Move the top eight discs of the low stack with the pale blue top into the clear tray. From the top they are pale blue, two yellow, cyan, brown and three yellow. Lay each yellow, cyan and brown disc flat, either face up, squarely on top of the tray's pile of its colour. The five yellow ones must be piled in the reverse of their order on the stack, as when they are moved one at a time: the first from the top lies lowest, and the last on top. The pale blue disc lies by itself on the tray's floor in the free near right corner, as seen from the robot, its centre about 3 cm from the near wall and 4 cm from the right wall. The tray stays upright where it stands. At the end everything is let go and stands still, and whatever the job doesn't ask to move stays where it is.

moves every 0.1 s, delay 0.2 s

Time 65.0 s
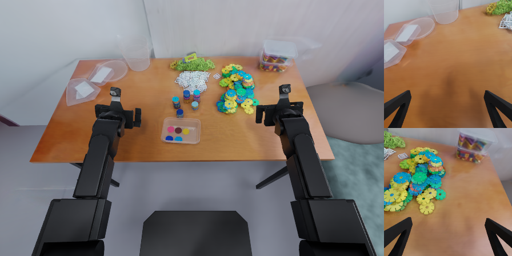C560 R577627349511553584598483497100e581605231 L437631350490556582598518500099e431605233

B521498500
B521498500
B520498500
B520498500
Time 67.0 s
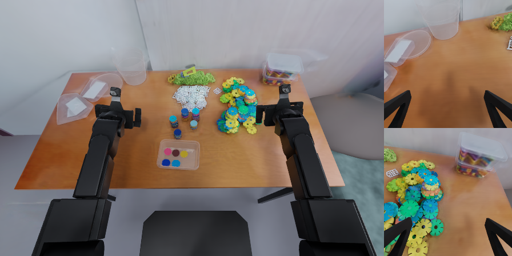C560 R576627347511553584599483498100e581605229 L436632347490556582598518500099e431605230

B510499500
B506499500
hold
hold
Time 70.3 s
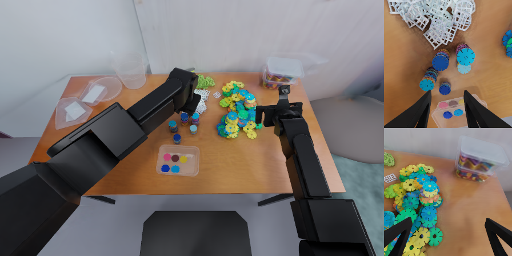C560 R576630344510552585599483499100e583607226 L496637335499600503595502469044e440584280

L506506499500490499500e505494506
L501506501502489502500
L500505503501488502500
L504506500500486500500
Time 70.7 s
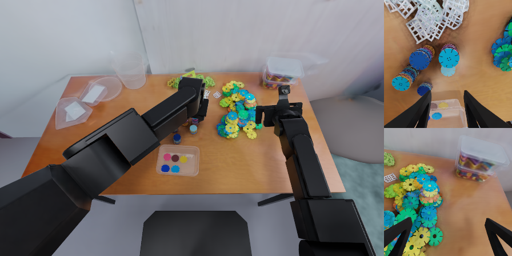C560 R576630344510552585599483499100e583607226 L500640334501600504599500487044e446586279

L508506500501483499500e513498503
L505507498501481499500e512498503
L500506499501482502500
L503501501501491500500
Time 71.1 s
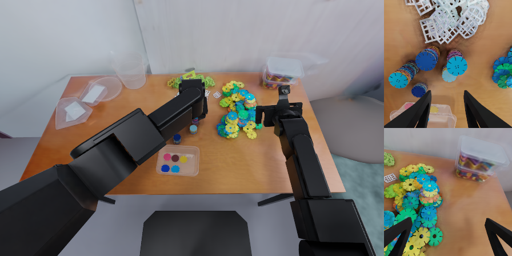C560 R576630344510552585599483499100e583607226 L501642334500600505599499512044e449586280

L507500498
hold
hold
hold
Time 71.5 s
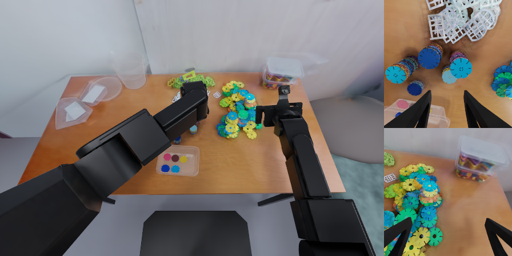C560 R576630344510552585599483499100e583607226 L501642334499600506598500520044e452587279

L502506498500501500508
L504512495501503500508
L504517493499502500505
L504517493e504500500
L503513497e504496504
L499509500
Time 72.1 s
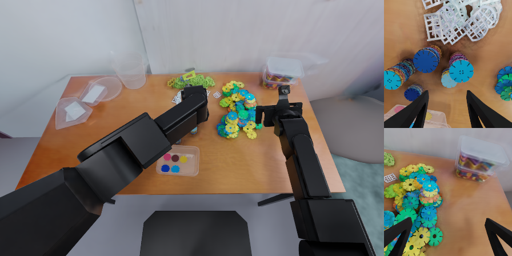C560 R576630344510552585599483499100e583607226 L503648333501600507598498518051e452588278

L499506502
L502506501
L504506500
L504507499
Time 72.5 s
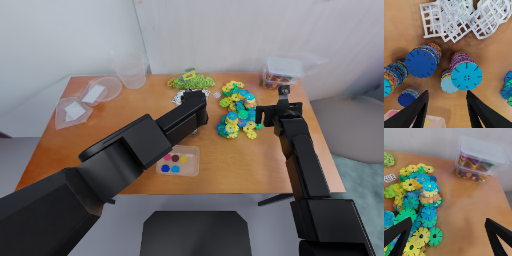C560 R576630344510552585599483499100e583607226 L501651333499600507598500518051e453588278

L503505499
L502502499
L502500499e500496504
L503500499e500496504
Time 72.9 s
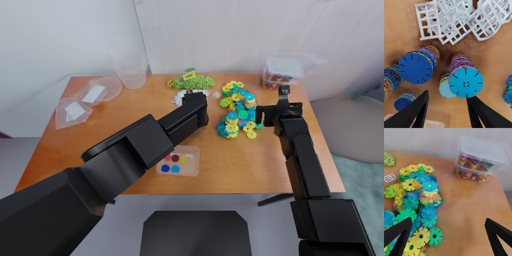C560 R576630344510552585599483499100e583607226 L502653333498600508599500517051e454588278

hold
L499497504
L499498502
hold
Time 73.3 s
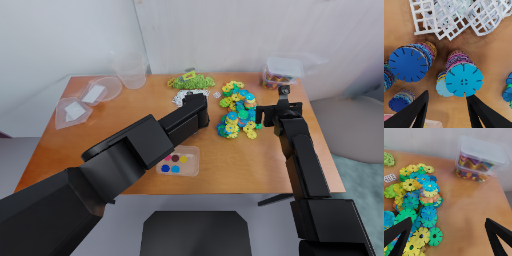C560 R576630344510552585599483499100e583607226 L503653332500600506598499518051e454588278

hold
hold
hold
hold
